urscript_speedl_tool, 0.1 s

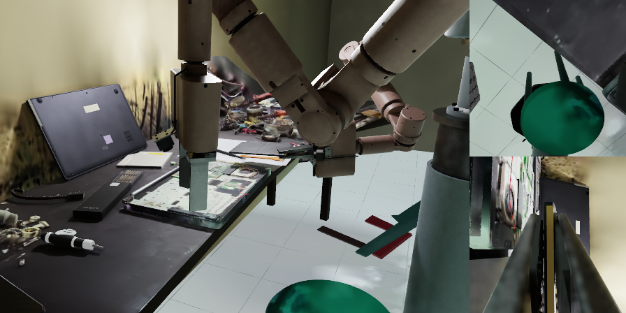R 124 303 965, -99 7 -10, -7 -100 0, 5. L -67 243 580, -5 100 2, -29 -3 96, 82. Camera 364, 0 31 95, 100 0 0

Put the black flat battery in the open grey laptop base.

speedl(in_tool([0.102, 0.093, 0.086, 0.13, 0.12, 0.04]), a=5) # right
rq_move(255) # right
speedl(in_tool([0.000, 0.000, 0.000, 0.00, 0.00, 0.00]), a=5) # left
rq_move(3) # left
